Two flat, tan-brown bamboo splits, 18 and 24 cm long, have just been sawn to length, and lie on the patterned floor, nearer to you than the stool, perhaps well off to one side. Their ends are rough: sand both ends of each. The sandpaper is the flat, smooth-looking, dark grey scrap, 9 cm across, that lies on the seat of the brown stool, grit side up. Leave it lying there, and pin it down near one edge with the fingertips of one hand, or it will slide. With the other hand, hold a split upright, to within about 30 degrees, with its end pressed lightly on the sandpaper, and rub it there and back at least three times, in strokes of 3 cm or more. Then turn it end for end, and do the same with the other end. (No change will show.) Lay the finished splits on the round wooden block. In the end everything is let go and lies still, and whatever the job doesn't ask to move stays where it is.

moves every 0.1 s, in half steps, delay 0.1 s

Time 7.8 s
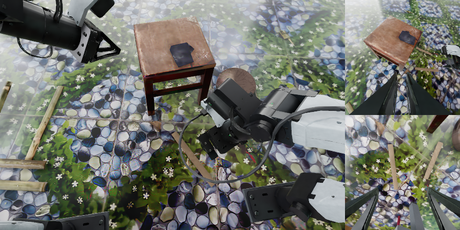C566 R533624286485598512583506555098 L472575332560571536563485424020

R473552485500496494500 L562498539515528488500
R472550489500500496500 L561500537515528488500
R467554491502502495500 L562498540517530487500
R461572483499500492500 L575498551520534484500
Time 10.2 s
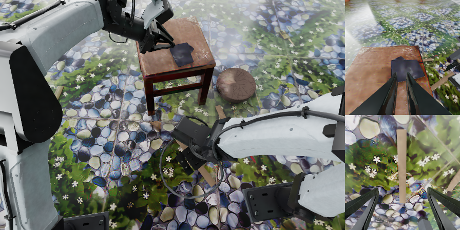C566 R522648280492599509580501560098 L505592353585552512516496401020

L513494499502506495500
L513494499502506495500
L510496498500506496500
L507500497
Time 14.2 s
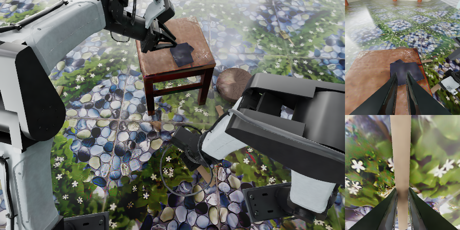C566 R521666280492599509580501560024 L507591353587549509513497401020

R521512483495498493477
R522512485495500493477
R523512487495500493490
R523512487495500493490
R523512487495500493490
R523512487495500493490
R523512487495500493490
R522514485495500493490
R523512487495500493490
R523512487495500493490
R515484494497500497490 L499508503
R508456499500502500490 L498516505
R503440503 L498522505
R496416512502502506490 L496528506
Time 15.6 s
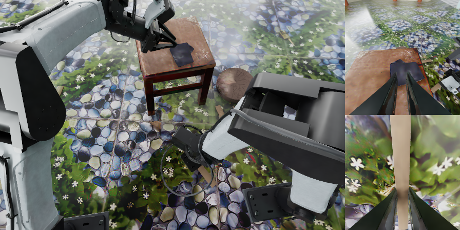C566 R522663280493599508580500560024 L507592353587549510513497401020

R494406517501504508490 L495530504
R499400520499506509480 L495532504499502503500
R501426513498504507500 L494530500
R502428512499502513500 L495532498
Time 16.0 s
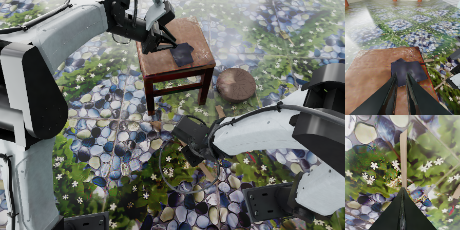C566 R520651283489599510582503558000 L507594354587549510512498401020

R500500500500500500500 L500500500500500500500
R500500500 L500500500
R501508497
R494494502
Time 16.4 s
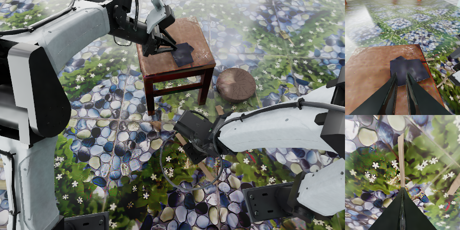C566 R522649283490599509582504557000 L507596354586550509512497401020

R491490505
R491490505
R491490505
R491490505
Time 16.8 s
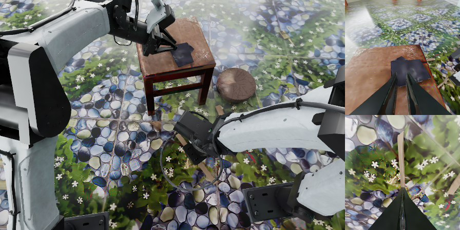C566 R522650283490599509582503557000 L507596354586549509512498401020

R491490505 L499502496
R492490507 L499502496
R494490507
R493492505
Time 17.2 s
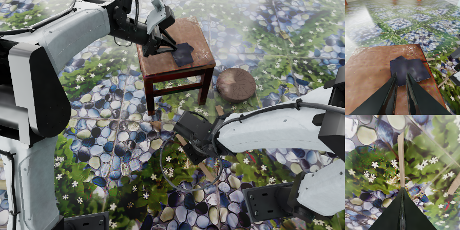C566 R522649283490599509582503557000 L507597354586550509512498401020

R495494504 L499496498
L500496500
L500494500
L500494500
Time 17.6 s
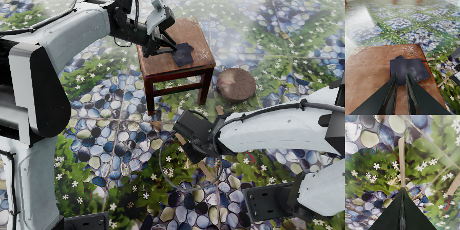C566 R521648284489599510582503557000 L507597354586550509512497401020

L500494500
R515526494497502497540 L500494500
R529552491495502493540 L502494499
R530580489495502493540 L502494499
R533604485494502489521 L500494500
R524578491495502493513 L500494500
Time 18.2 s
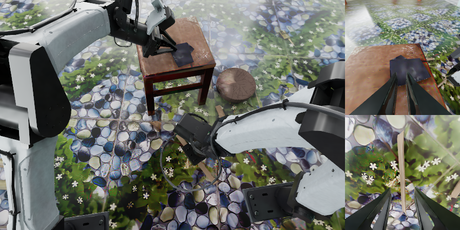C566 R522654283491599509582503557052 L507597354586550509512497401020

R514544503 L500494500
R512516508503506503500 L500494500
R523514509500508500500 L500494500
R534514506499510496500 L500494500
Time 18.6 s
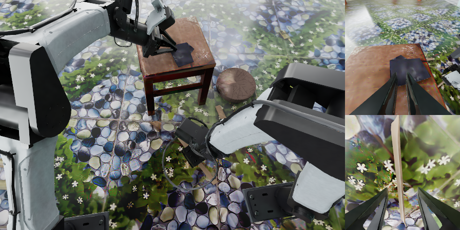C566 R523660284491599510583502556060 L507597354586550509512497401020

R539514507497512497500 L500494500
R539512507497512497500 L500496500
R538512505497510497500 L500496500
R534512504497510497500 L500496500
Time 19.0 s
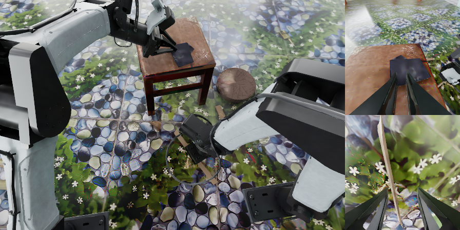C566 R527661286491599510586502551060 L507597354586550509512497401020

R532514505497510497500 L500496500
R534516504497510497500 L500496500
R534522504497510497500 L500496500
R537526501497510497500
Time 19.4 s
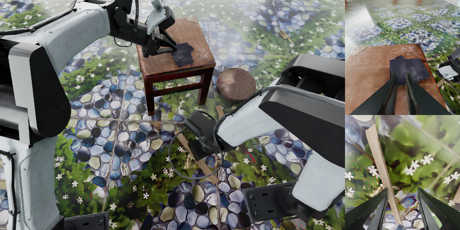C566 R529661289491599511589503546060 L507597354586550509512497401020

R536526499496510495500
R536526495493508494500
R531492490493506494500
R527460487493504494500
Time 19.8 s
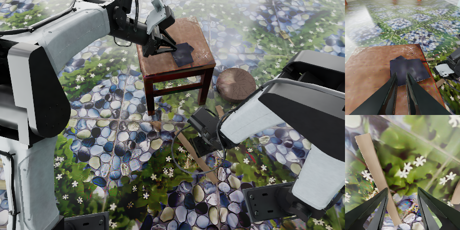C566 R532662291491599512591503541060 L507597354586550509512497401020

R497428469496488495535
R471410451496474495535
R479442450493476492518
R500478460490486491500
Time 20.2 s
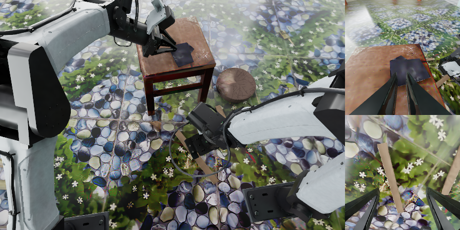C566 R527650290488598514588504547094 L507597354586550509512497401020

R526508473489498487500
R531514480489500489500
R522512485493500492500
R517512489493500494500
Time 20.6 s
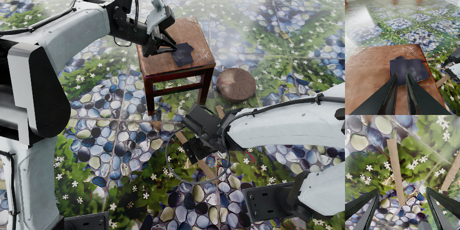C566 R527648287490599512586503550094 L507597354586550509512497401020

R515512490494500496500
R514510491496500495500
R509510490
R506508493
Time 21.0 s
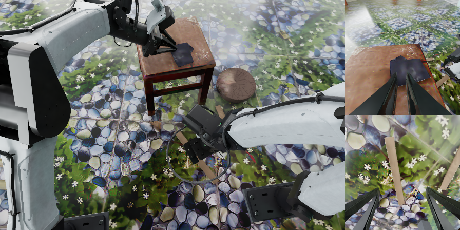C566 R528648286492599510587502550094 L507597354586550509512497401020

R502504495
hold
hold
hold
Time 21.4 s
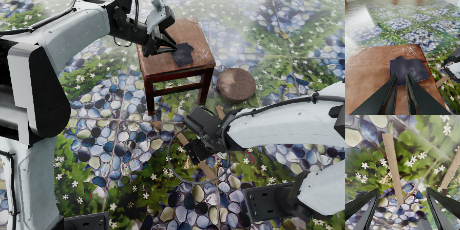C566 R529649286493599510587501550094 L507597354586550509512497401020

hold
R490502495501494502460
R482504487501486502460
R474522482501482502471
R471538479500478500491
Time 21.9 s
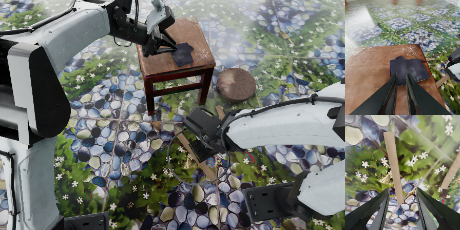C566 R528649284493599509585501552053 L507597354586550509512497401020

R475546486501484502495
R480544497503490503500
R479542506505496507500
R479544508505498507500
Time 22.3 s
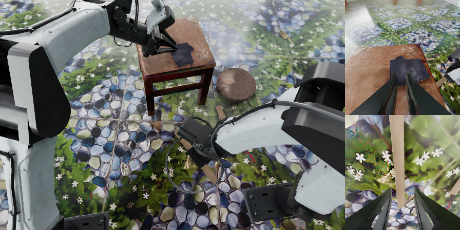C566 R527657281495600506581500559046 L507597354586550509512497401020

R481540507505498507500
R483530506505498507500
R481522507505498509500
R483516506505498507500
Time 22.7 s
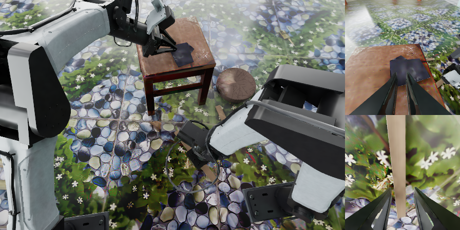C566 R526663281494600507581500559046 L507597354586550509512497401020

R485512506504498505500
R488510502
R488510502
R494510500
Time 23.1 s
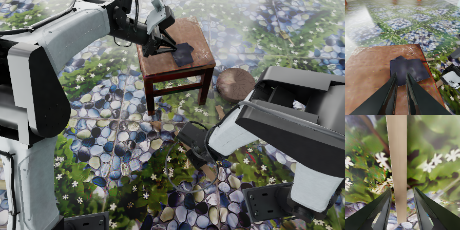C566 R526666282493599508581501559046 L507597354586550509512497401020

R499510496500498500500
R499506496
R502508495
R505510492497498497500
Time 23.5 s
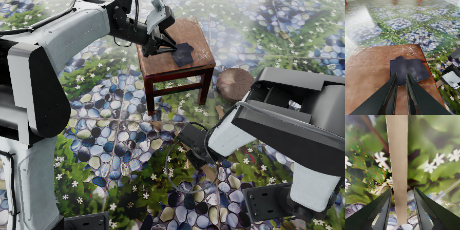C566 R526666281493599508581501559046 L507597354586550509512497401020

R507510489
R507510491
R507510491
R507510491
R507510491
R507510491
R507510491
R507510491
R507510491
R507510491497500497460
R507510491497498497460
R507510491497498497475
R507510491499500496477
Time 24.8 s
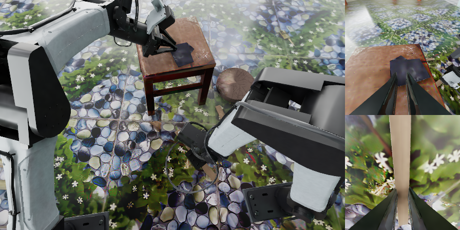C566 R526666282493599508581501559024 L507597354586550509512497401020

R507510491497500497477
R508510493497500497477
R507510491
R507510491
R507510491
R508510493
R507510491
R507510491
R508510493
R508510493
R499482498499500498490 L500504500
R492454507503500501490 L499508498
R487440511 L497510499500502500500
R483416517505502509490 L497514499
R483404522504504511490 L499518498
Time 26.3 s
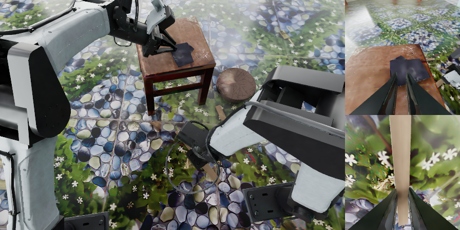C566 R526662281493600507580501559024 L507597354586550509512498401020

R487398522502504512490 L499520498
R492424518501502508490 L499520498
R494424519501502515490 L499522498
R494418519500502523490 L499524498
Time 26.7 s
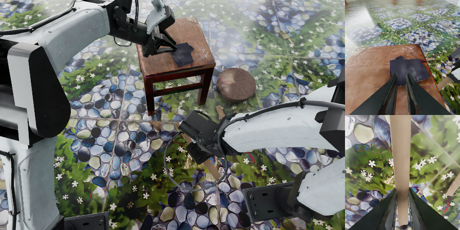C566 R524650284488599509581504558024 L507597354586550509512498401020

R492410524503502531490 L499526498
R491402527509500540490 L497532497496500501500
R494406524507498542490 L497538497495500504500
R495428515506498532490 L496540495495500504500
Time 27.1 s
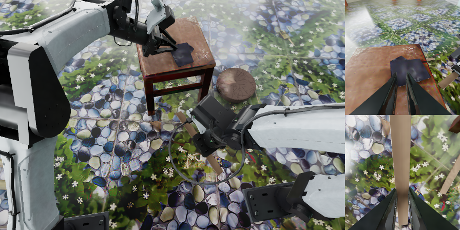C566 R525637288474596511581515556024 L507596354586549509512498401020

R490424519509498535490 L494546496493500505500
R489420521512496538490 L492552495492498507500
R492428518511498534490 L492552495492498507500
R490418530517498539490 L492558495490498508500
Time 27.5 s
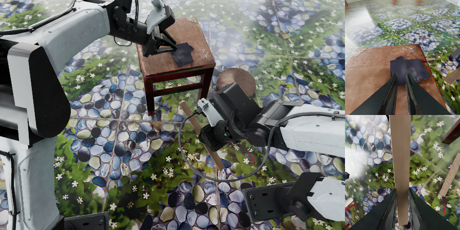C566 R526627290460590515579526556024 L507597354586549509512498401020

R490412530519498540490 L490560495491496510500
R490424525518498536490 L490560495491496510500
R489414532523498538490 L488566496489496511500
R488408535526496539490 L489564498490496512500
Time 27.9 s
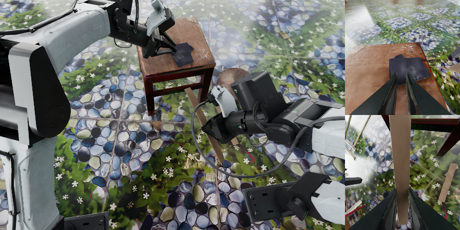C566 R527617294447582522575534556024 L507598354586550509512497401020

R489418534524498536490 L489562498489496511500
R486406542531498537490 L490562497489496511500
R485400544535496540490 L490560497491496510500
R488410541531496535490 L490558497490498508500
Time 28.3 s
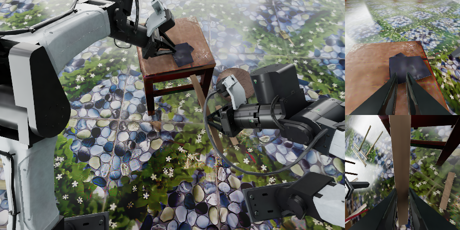C566 R528608298436572528571540558024 L506599354585552509513497401020

R487402545536496538490 L492558497490498508500
R486394548540494538490 L492558497490498508500
R487402544539494534490 L492554497492498507500
R486394548543492535490 L494548496491498505500
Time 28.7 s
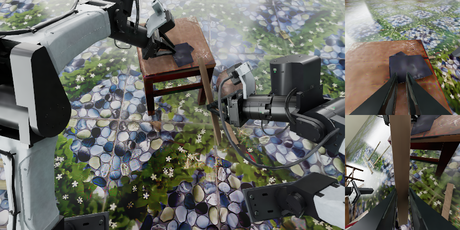C566 R528600304428559536566544561024 L506600354585552509513497401020

R483388551546490536490 L494548496491498505500
R487400545542492531490 L494546496490498508500
R485394551546488532490 L494546496490498508500
R483388558550486535490 L493546494490496508500
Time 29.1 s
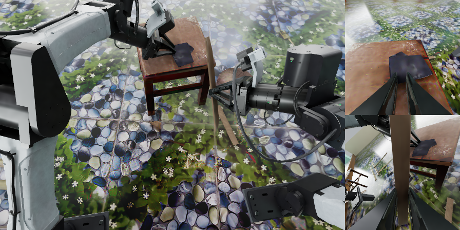C566 R528591310421545542560544567024 L506600354585551509512498401020

R484400549546488530490 L493546494490496508500
R482388554551484532490 L493546494490496508500
R477376558556480534490 L492546495488496509500
R476372571560476535490 L492546495488496509500
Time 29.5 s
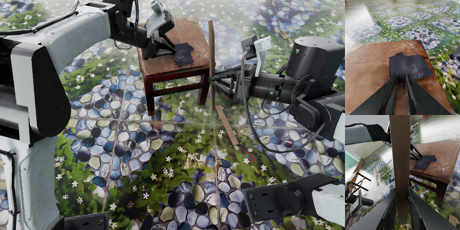C566 R527586317414530542552542575024 L506600354586551509512498401020

R474370572563474536490 L493546494488496509500
R469370565567468535490 L493546494488496509500
R467376560568466532490 L493546494488496509500
R464386552565462529490 L493546494488496509500
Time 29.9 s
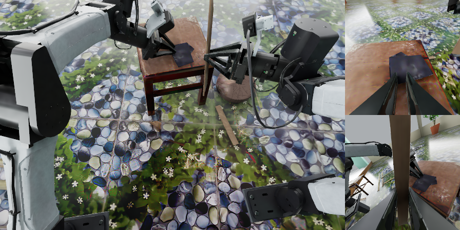C566 R523579329407511536537535586024 L506600354586551509512498401020

R465396548563460525490 L493546494488496509500
R464412541557460521490 L493546494488496509500
R466428534551462517490 L493546494488496509500
R468442523544468513490 L493546494488496509500
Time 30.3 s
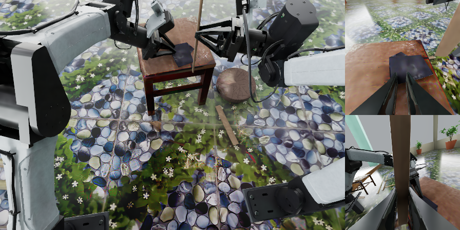C566 R517572339402495519517520596024 L506600354586551509512498401020

R478450510533476509490 L493546494488496509500
R482460503526484507490 L493546494488496509500
R481468501521488505490 L493546494488496509500
R478476504517492504490 L493546494488496509500
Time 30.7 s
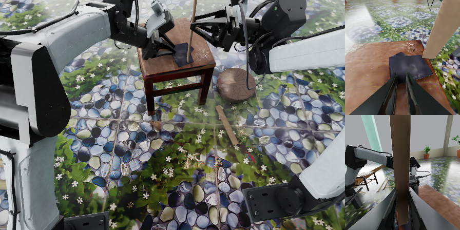C566 R514570343401490507506509599024 L506600354586551509512498401020

R481482507512494504490 L493546494488496509500
R484482508510496505490 L493546494488496509500
R485480510512496504490 L493546494488496509500
R485480510512496504490 L493546494488496509500
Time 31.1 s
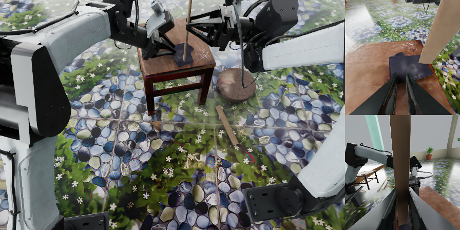C566 R512572344401490503502508600024 L506600354586551509512498401020

R485480510512496504490 L493546494488496509500
R489478506510498505490 L493546494488496509500
R493476503510500505490 L493546494488496509500
R494474500510500505490 L493546494488496509500
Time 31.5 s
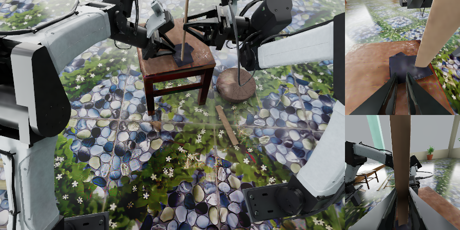C566 R510573346401490502501507600024 L506600354586551509512498401020

R494472500510500505490 L493546494488496509500
R496474500510500505490 L493546494488496509500
R496474501510500503490 L493546494488496509500
R496476501508500503490 L493546494488496509500
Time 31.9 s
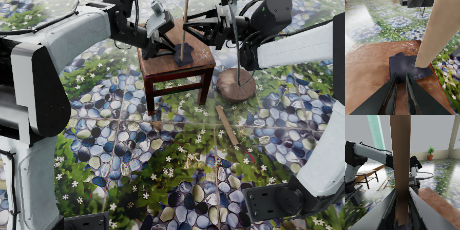C566 R510572345401489501500506600024 L506600354586551509512498401020

R499482503 L493546494488496509500
R498488501 L493546494488496509500
R500494500 L493546494488496509500
L493546494488496509500
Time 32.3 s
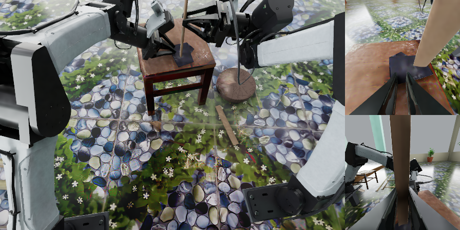C566 R510570345401488500500503600024 L506600354586551509512498401020

L493546494488496509500
R499512503 L493546494488496509500
R499530503499502498490 L493546494488496509500
R499538503 L493546494488496509500
R499546503 L493546494488496509500
R498546501 L493546494488496509500
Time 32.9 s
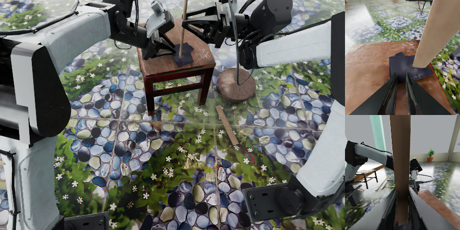C566 R509571346401488500500502600024 L506600354586551509512498401020

R500542500 L493546494488496509500
R502538512503506501490 L493546494488496509500
R506534526507508502490 L493546494488496509500
R508532544510510503490 L493546494488496509500
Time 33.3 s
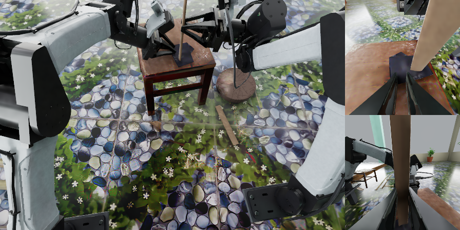C566 R509575346401488500500501600024 L506600354586551509512498401020

R510534560510512503490 L493546494488496509500
R511538558505512502490 L493546494488496509500
R514538553503510501490 L493546494488496509500
R509534514488500496490 L493546494488496509500
